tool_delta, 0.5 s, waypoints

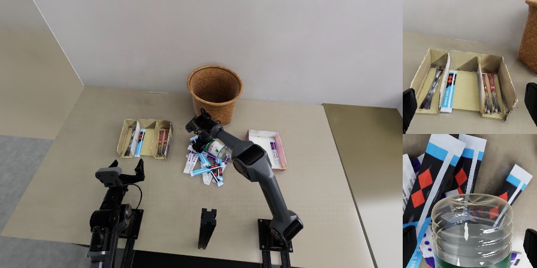R 51 873 533, 12 98 14, 65 -19 74, 100. L -262 736 355, 6 22 97, 98 -20 -2, 100. Camera 926, 2 83 56, 100 -3 0

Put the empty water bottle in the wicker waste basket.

R502502499501502501450
